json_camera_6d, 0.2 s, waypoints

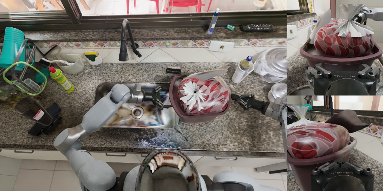R 461 -3 1008, -73 -35 59, 60 -73 32, 0. L 162 15 1034, 96 6 28, 8 89 -46, 97. Camera 1116, -7 -45 -89
{"right": {"position": [0.461, -0.003, 1.008], "rotation": [-0.325, -0.587, -0.741, 0.604, -0.732, 0.315], "gripper": 0.000}, "left": {"position": [0.162, 0.015, 1.034], "rotation": [0.276, -0.461, -0.843, 0.078, 0.885, -0.459], "gripper": 0.097}}

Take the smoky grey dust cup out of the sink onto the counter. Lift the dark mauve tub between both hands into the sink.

{"right": {"position": [0.451, -0.006, 0.997], "rotation": [-0.319, -0.572, -0.756, 0.584, -0.747, 0.319], "gripper": 0.000}, "left": {"position": [0.169, 0.013, 1.015], "rotation": [0.241, -0.443, -0.863, 0.057, 0.895, -0.443], "gripper": 0.095}}
